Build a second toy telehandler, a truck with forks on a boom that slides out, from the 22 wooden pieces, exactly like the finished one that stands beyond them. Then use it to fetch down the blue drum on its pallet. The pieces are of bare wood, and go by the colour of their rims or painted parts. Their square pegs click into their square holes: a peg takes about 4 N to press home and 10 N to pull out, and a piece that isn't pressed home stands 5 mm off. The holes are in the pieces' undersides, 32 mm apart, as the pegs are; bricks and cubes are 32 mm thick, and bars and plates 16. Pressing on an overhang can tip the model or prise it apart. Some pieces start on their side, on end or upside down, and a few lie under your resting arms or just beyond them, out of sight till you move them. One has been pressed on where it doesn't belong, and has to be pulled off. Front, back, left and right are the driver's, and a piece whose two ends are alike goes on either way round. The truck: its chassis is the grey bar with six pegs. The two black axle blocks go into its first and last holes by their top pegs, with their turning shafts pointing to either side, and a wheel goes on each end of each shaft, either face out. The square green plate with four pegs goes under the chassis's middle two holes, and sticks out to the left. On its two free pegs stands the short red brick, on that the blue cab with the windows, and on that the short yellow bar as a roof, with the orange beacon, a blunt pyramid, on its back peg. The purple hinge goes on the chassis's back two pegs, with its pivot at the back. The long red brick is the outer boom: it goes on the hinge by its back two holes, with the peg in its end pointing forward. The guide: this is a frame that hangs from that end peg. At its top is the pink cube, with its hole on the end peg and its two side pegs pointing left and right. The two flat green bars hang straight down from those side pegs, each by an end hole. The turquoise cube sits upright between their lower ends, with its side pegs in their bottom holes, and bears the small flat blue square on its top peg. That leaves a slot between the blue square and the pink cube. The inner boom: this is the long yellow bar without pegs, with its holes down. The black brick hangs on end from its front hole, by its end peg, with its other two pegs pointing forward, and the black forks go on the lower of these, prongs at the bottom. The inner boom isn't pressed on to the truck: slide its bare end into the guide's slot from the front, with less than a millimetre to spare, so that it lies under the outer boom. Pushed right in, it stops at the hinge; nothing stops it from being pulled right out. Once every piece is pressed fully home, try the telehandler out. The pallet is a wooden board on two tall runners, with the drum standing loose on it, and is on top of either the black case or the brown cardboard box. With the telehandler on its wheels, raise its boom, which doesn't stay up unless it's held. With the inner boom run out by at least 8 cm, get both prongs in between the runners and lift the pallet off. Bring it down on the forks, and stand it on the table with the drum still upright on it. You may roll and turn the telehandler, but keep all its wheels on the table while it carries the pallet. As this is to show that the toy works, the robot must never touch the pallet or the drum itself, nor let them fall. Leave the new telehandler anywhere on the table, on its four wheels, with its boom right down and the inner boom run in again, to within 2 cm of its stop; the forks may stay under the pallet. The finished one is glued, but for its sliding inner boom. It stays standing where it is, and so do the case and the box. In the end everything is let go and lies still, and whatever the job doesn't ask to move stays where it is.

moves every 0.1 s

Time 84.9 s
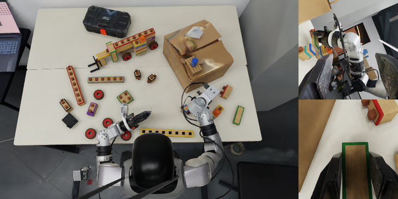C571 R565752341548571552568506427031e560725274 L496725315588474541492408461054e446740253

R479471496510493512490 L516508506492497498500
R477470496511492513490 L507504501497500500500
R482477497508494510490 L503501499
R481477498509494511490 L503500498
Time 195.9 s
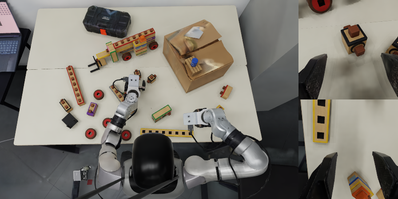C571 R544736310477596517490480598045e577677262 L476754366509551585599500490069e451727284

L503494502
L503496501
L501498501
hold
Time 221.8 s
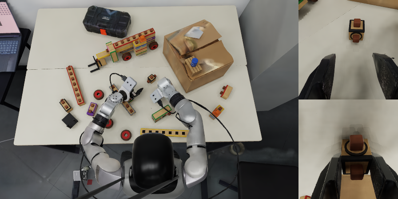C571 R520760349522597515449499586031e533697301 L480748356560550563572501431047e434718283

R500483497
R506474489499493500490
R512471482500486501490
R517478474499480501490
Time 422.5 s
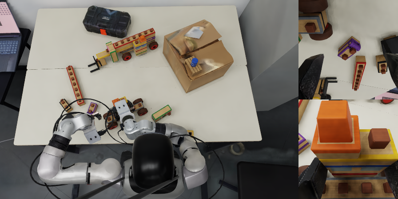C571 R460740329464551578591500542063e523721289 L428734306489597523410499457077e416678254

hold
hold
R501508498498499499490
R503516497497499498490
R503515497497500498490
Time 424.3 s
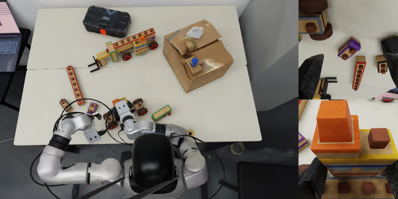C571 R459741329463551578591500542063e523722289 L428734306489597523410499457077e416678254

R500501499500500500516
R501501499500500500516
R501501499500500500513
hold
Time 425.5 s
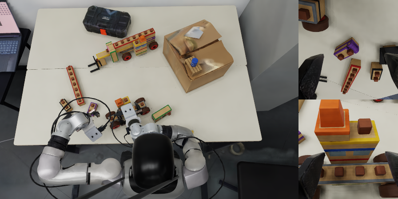C571 R469738324465550579591498541078e531724288 L427735307496597522421510440077e416678253

R536494491497497501500 L499504503501484489500
R535495493497497502500 L499503503501486490500
R534495493497496502500e535503490 L499503502500486491500
R536495494497496502500e537500487 L498503502500486491500
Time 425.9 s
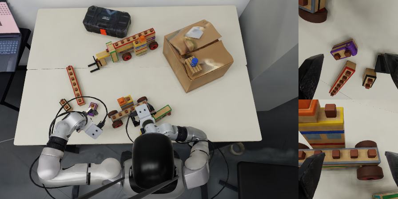C571 R482737323465552578591499542078e543725286 L427736308502597523432518429077e416678253

R535494495497496502500 L499503502501486491500
R535493497498496502500 L498503502501486491500
R535494496498496502500 L499503502501486491500
R535495496497496503500 L499503502501486491500
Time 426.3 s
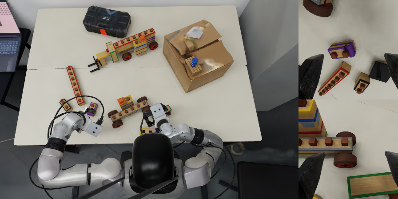C571 R498736322462554575589500545078e559720280 L426738309508597525448525419077e416678252

R534494498497495503500 L498503502501486491500
R535493500498495503500 L498503502500486491500
R534492501499495503500 L499503502500486491500
R509491504500492503500 L498503502501483489472
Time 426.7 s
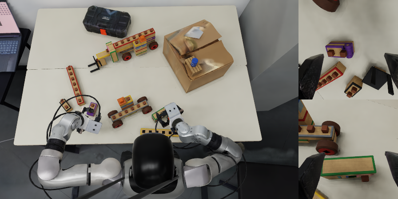C571 R510736322458556572587502549078e572713271 L426739310512596527462529412077e416677251

R484489509502490502500 L498504503501481488472
R468493508502492500500 L498504503501482488484
R466503502499496497500 L497503503501484490500
R466506499499498497500 L498503502501486491500
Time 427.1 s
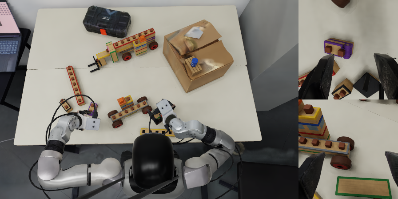C571 R498731324448551569580501559078e565714280 L425740311519593532486534407051e416677251

R466508497498499497500 L497502502501486491500
R466507498498500497500 L498503502500485491500
R466506500499500496500 L497503502500485491500
R481507500498500497500 L497504502501484490500
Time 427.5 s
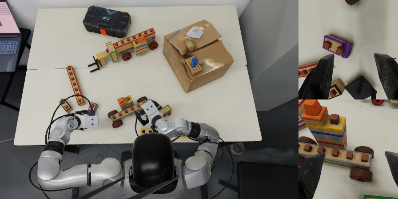C571 R484731323447551568579500561078e553718287 L424741311522591536505536407051e416677250

R495507501498501497500 L497504503501482488500
R504505502 L496504503501480487500
R502502501 L496505504501479487500
L497506504501479487500
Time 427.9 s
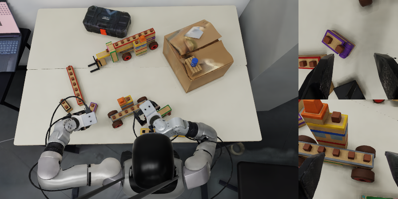C571 R484732323449553568580499561078e552718288 L423742313526587543531535411051e416677250

L496506504501479487500
L498506505501480487500
Re498504498 L498507505501480487500
Re498505498 L497508505500480487500
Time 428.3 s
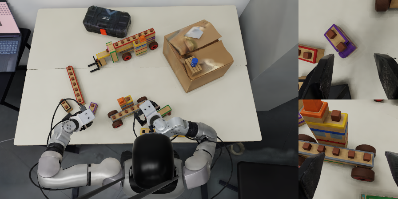C571 R484733323449554568579499561078e552718288 L422744314527582550552531420051e416678251

L497508505500479486500
L497508506501479487500
L497508506501479487500
L497509507500480487500
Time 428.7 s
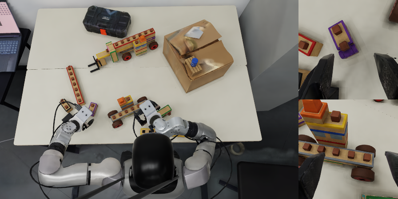C571 R484732323449554567580499561078e551719288 L421747317526577558576520438051e415679253

L497509507500480487500
L496509507501480488500
L497508506501482489500
L498507506501486491500
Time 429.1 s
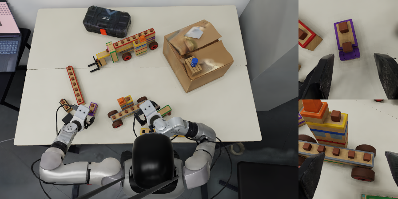C571 R484732323449554567580499561078e551719288 L421750319523574563588511455051e415681255

L498506506501488492500
L497506505501488492500
L497506505501488492500
L498505504500490494500
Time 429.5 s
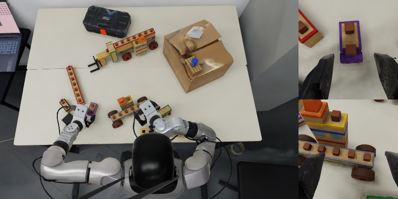C571 R484732323449554567580499561078e551719288 L420752321521571567595502468051e415682257

L498503503500494497500
L498502501500497499500
L499501499
hold
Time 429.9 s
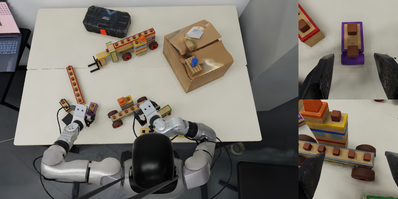C571 R484732323449554567579499561078e551719288 L420753321520571568596501472051e415683258

hold
hold
L501506505
L501511511
L501514514
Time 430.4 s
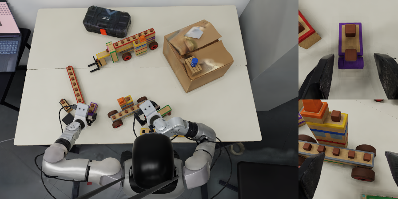C571 R484732323449554567580499561078e551719288 L421755323520571568596500471051e415685260

L499513514
L499510511
L499508509
L499505507
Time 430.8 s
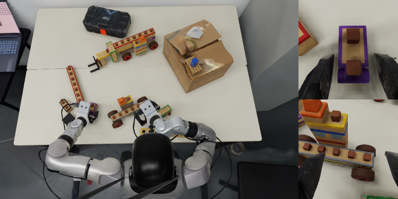C571 R484732323449554567580499561078e551719288 L422759327520571568596500472051e415688264

L499504506
L499501504501499500460
L499500502501499500460
L500499502500500500463
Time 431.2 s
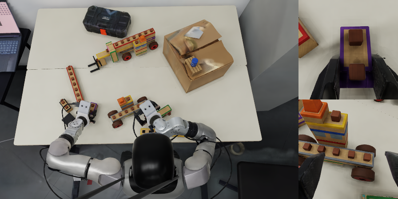C571 R484732323449554567580499561078e551719288 L421760328519571568596500473031e415689265

L500499501500500500469
L500499501500500500469
L500499501500500500469
L500489499
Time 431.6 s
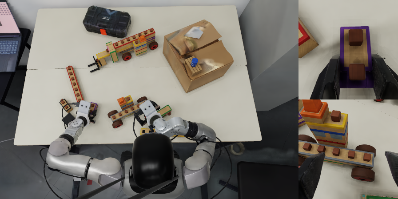C571 R484732323449554567580499561078e551719288 L421760328519571568596500473031e415688264

L499479497
L511464492500508499490
L523455487500516500490
L533455484499522500490
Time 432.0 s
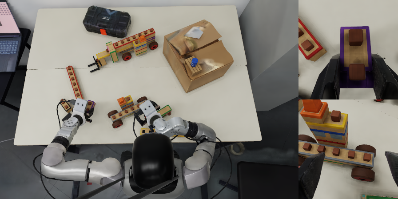C571 R484732323449554567580499561078e551719288 L421748327522570568595501469031e415682258

L536462482498525501490
L536471484498526501490
L533475485499525501490
L532483487500525501490
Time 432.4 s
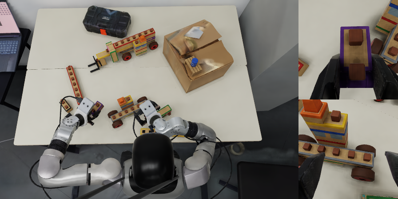C571 R484732323449554567580499561078e551719288 L435735321543570557580499440031e416678252

L533488488500525501490
L534497490500524502490
L533502493501522502490
L526504494501517501490
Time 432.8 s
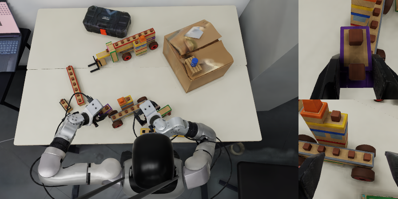C571 R484732323449554567580499561078e551719288 L445734317555571543562499422031e415678253

L520505497502513500490
L516507497501510500490
L515509497501509501490
L511508497501507501490
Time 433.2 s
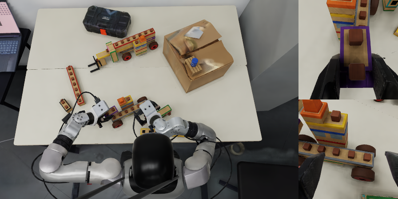C571 R484732323449554567580499561078e551719288 L450736316560571538554499416031e415679256

L510506498500507501490
L509505498500506500490
L509505498500506500490
L508505499501505500490
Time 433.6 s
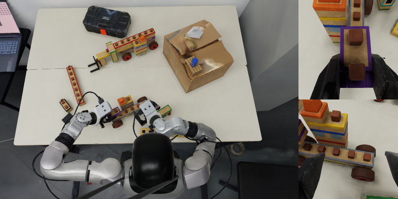C571 R484732323449554567580499561078e551719288 L453738316562571534549499413031e415680258

L508505499501505501490
L505503499501503501490
L502502499
L502501499
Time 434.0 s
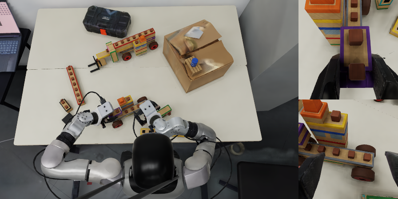C571 R484732323449554567580499561078e551719288 L455739316563571532546500411031e415681259

L502501499
L502500499
L502500499
hold
hold
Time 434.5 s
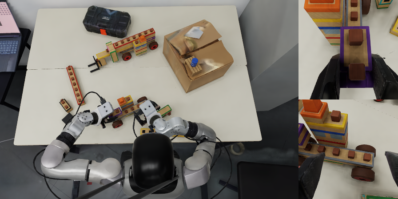C571 R484732323449554567580499561078e551719288 L455739316563571532546500411031e415681259

L502503500
L503505501500501500490
L503505501
L501506500
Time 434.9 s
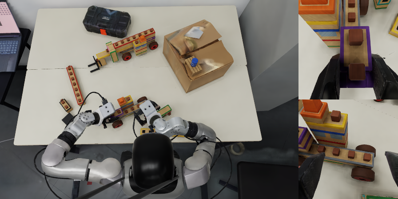C571 R484732323449554567580499561078e551719288 L456740316563571531544500410031e415682260

L499507500
L499506500
L499503501
hold
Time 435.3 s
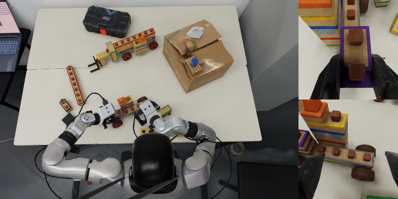C571 R484732323449554567580499561078e551719288 L456742315564571531544500410031e415682261

hold
hold
L498501501
L496502501
L497501501
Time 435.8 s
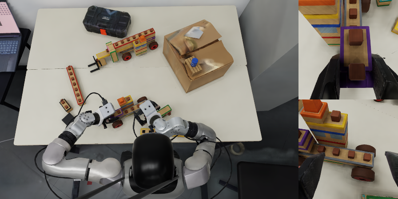C571 R484732323449554567580499561078e551719288 L455742316563571532544500410031e415682261

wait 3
L501500499
L502501499
L502502499
L501502500
